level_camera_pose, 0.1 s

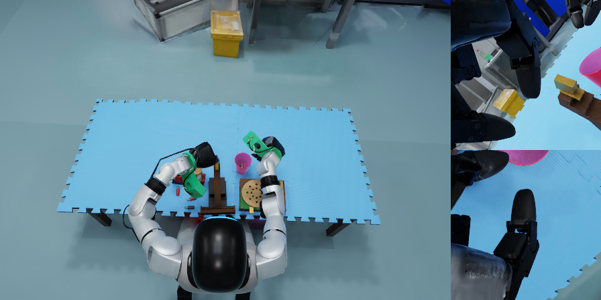R 143 959 581, -53 84 14, 34 6 94, 25, tips 6 70 125, 3 104 119, -42 46 51. L -65 916 505, -17 91 38, -96 -7 -25, 30, tips -5 -70 128, -7 -107 124, -46 -48 60. Camera 1105, 2 85 52, 100 -2 0
R536740395447584514534506594025t500500500i500500500m500500500 L484729376483591538404493475030t500500500i500500500m500500500

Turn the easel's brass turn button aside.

R536740395447584514534506594032 L492726375483590540402490482026t500501500i500499500
